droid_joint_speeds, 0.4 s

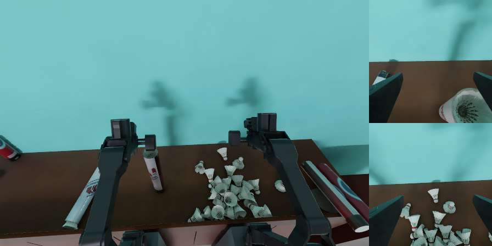R joints -2 70 74 -45 0 1, 351 -238 440, 76 -1 -65, -3 -100 -1, 86. L joints 1 69 74 -44 -1 1, 351 237 443, 77 3 -64, 1 -100 -2, 86. Camera -89 48 983, 70 -3 -71, -5 -100 -1

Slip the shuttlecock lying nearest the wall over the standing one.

[0.00, 0.04, 0.00, 0.02, 0.00, 0.09, 0.00, 0.00, 0.00, 0.00, 0.00, 0.00, 0.00, 0.00]
